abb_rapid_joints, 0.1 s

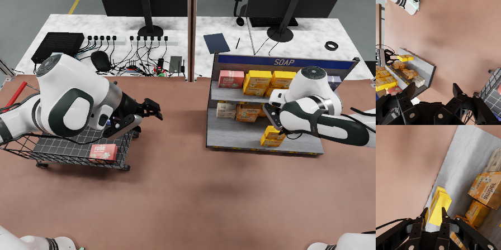R joints -13 -1 30 -131 -5 131 -90, 499 -389 199, 4 -5 -100, 94 35 2, 35. L joints -27 -22 -12 -133 -30 133 142, 390 143 392, 13 -48 -87, -24 84 -50, 89. Camera -6 10 1011, 54 1 -84, 2 -100 0
T_ROB_R: MoveAbsJ [-13.1,-0.8,30.0,-130.8,-5.1,131.4,-90.1], vmax, fine, tool0;
T_ROB_R: g_MoveTo 34.7;
T_ROB_L: MoveAbsJ [-26.7,-21.6,-11.9,-132.8,-30.0,133.2,141.8], vmax, fine, tool0;
T_ROB_L: g_MoveTo 89.2;

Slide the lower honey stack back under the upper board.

T_ROB_R: MoveAbsJ [-11.9,-8.7,29.6,-138.7,-0.6,134.7,-105.2], vmax, fine, tool0;
T_ROB_R: g_MoveTo 35.0;
